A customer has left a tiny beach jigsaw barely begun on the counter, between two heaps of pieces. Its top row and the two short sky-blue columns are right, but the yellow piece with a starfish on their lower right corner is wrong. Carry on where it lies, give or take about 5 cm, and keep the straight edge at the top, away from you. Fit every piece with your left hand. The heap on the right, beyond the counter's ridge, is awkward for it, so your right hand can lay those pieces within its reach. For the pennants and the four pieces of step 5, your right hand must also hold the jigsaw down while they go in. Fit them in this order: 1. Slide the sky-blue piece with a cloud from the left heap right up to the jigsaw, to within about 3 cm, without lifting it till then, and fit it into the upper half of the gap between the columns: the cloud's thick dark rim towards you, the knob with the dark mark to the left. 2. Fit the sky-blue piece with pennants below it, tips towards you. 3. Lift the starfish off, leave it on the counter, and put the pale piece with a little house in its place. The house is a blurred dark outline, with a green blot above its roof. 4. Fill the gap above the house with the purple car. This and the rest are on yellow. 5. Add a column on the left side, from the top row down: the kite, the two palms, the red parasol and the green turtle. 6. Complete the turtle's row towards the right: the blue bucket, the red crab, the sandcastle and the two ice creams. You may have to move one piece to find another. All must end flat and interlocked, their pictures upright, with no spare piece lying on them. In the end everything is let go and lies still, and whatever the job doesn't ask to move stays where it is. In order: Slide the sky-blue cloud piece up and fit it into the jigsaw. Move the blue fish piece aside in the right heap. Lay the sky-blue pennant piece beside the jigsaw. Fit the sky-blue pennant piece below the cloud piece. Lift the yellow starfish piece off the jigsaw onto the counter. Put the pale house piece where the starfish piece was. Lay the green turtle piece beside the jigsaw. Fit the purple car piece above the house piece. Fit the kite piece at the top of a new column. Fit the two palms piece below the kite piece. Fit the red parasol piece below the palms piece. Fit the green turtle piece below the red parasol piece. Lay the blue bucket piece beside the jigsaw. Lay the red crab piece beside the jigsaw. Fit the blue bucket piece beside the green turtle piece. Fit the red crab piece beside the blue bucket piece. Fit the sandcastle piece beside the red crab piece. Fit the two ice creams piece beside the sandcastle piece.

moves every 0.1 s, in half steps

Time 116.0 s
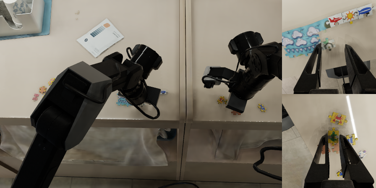C563 R545709348482598508539500592013 L486709351507598519595499468031

hold
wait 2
L494504504500500500478
L488508507500500502478
L488510505500498502489
L494512500
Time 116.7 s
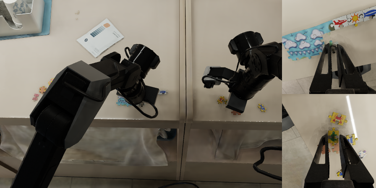C563 R545709348482598508539500592013 L485710352507598519595499468007

L498512500
L500512500
L500508498
L500506498
L498506498
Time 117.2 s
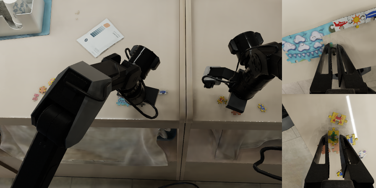C563 R545709348482598508539500592013 L485711352507598520595499468007

L498506500
L498504500
L498504500
L498502500
L498500500
L500496502500498500500
L500490504
L495478488500498500527
L490468473498498502527
L492472478500500502515
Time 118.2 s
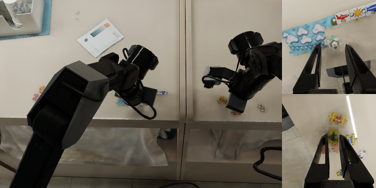C563 R545709348482598508539500592013 L483708351507598519595499469032

L501482492
L504496494
L504498496
L502498496
L502496498
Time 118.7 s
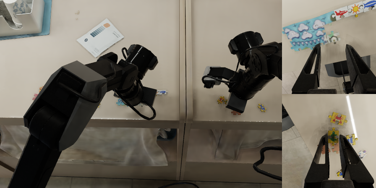C563 R545709348482598508539500592013 L483707350507598519595500469033

L502498498
hold
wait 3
L498496524502496498506
L496494550506494498506
L489494571510492495494
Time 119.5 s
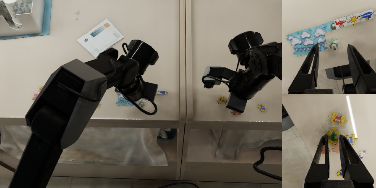C563 R545709348482598508539500592013 L484705355508597522596499471037

L481498576510490497491
L489510541506494500495
L499520508
L505522492
L507522489
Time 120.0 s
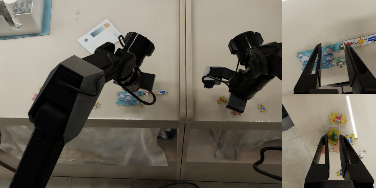C563 R545709348482598508539500592013 L483707362508596527597499474031

L504516494
L500510498
L498506500
L500504500
L498504498
L498504498
hold
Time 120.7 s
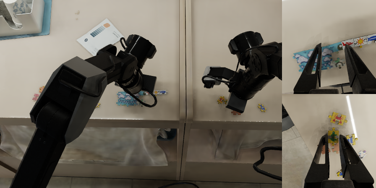C563 R545709348482598508539500592013 L484708361508596526596500474031

L504506496500500500478
L507510491500500500478
L507512491498500500489
L504512496
L502512500
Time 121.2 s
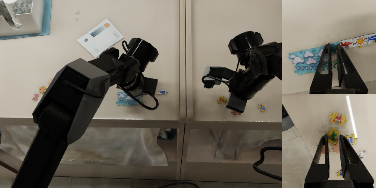C563 R545709348482598508539500592013 L484711360507596525597500474007

L500512498
L502508500
L502506498
L500506494500508500500
L499506492500516500500
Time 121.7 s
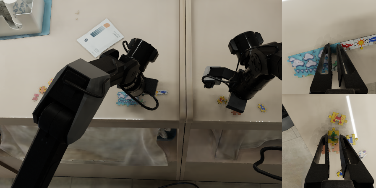C563 R545709348482598508539500592013 L485711361508596527596500471007

L497504492498510500500
L497506492
L498502494
L500498494
L502492496498502498500
L504486500500502498500
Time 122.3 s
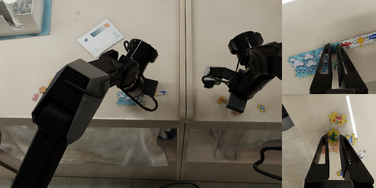C563 R545709348482598508539500592013 L485711360509596527595500468007

L499476486500500500527
L492468469496500502527
L496472474498502500515
L501484490
L500496496
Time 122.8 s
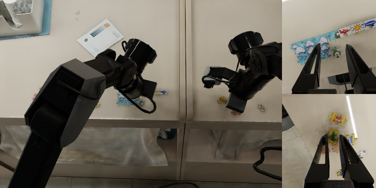C563 R545709348482598508539500592013 L484707357509596526595500468033

hold
hold
hold
hold
L521494511500496500506
L541488519500494500506
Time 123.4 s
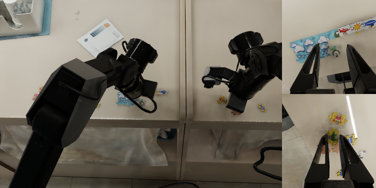C563 R545709348482598508539500592013 L485706357508597525595500470037

L529500518502498498494
L503516508500500500491
L484522503498498502495
L484524505
L488514505
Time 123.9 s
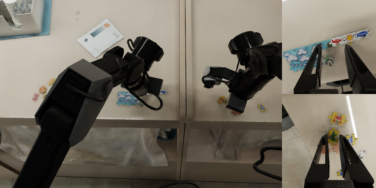C563 R545709348482598508539500592013 L488708359509596526596499471031

L492506503
L494502502
L496502502
L496502502
hold
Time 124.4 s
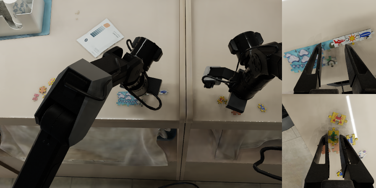C563 R545709348482598508539500592013 L487709359508596526596500471031

hold
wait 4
L492504503500500500478
L484508507500500500478
L488508505500500500490
L496508500
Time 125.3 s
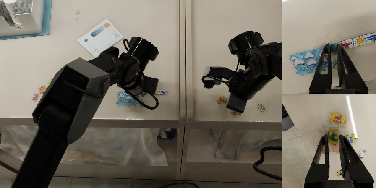C563 R545709348482598508539500592013 L485710361508596526596500471008

L502510498
L502512496
L502508496
L502506496
L500506494498506500500
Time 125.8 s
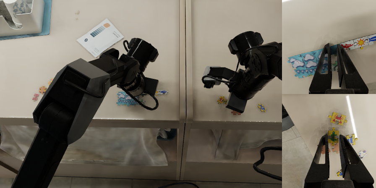C563 R545709348482598508539500592013 L485711361508596527595500470008

L497504492498510500500
L497504492498506500500
L497504492
L498502494
L498498494
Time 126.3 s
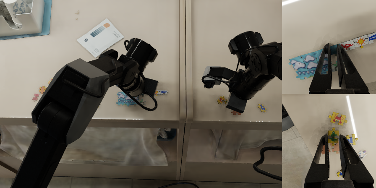C563 R545709348482598508539500592013 L485711361510596527594500467008

L500492498498500498500
L502488500500500498500
L499476484500500500526
L494466466496500502526
L496470476498500500514
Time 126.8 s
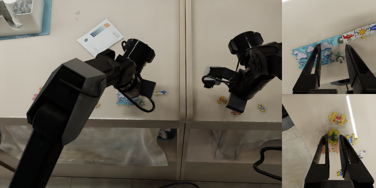C563 R545709348482598508539500592013 L483709358509596525594500467032

L505482490
L506494494
L506500494
L506498494
L506498494
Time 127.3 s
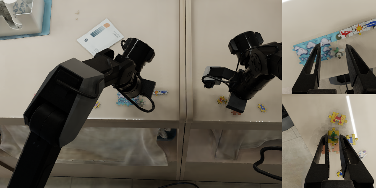C563 R545709348482598508539500592013 L483707357509596526594500467033

L504498496
hold
hold
hold
R480484505502512500500 L477498512500500500484
R461470509502524500500 L454496523498498502484
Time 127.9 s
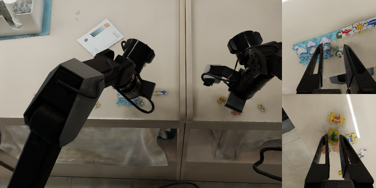C563 R543707348483598509546500589013 L482707357509596525594500466023

R437466513506532502500 L422492536498494502491
R425470513508536501500 L407492541498492500500
R413484510508542503500 L389492544496490500500
R402494509509548507500 L377494543496488500500
R396506501509548511500 L366496536496488500500
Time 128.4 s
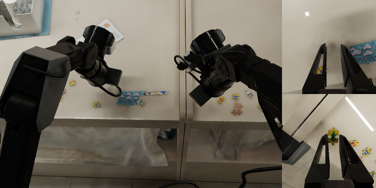C563 R524702351485597521579498562013 L457706367506597523596501471018

R398508497509548513500 L364498530496488500500
R407504493507542514500 L375498519496488500500
R415502490507536514500 L387498512496490500500
R429504491507530512500 L406498503496494498500
R437504490505524512500 L418496502498494498500
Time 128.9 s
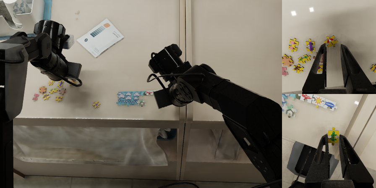C563 R505702349484593532595505531013 L432706371504598520597501477018

R457524485503512508500 L446506500
R470544478 L470514498
R484552475 L484518499
R488550475 L486516499
R493536486 L488512501
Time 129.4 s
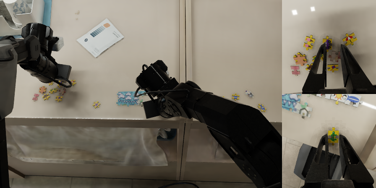C563 R497709346482592535596509526013 L425708370504598521598500479018

R497524492 L492508499
R502514498 L496504500
R502510498 L496502500
R502508498498500498514 L496502502
R502508498498500498506 L496502502
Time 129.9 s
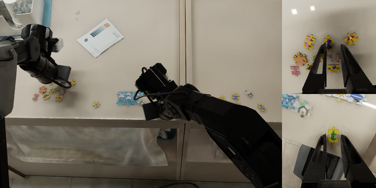C563 R497711345482592534596509526020 L424709370504598520598500479018

R500506498 L496500502
hold
R500496502
R498488504
R498478504
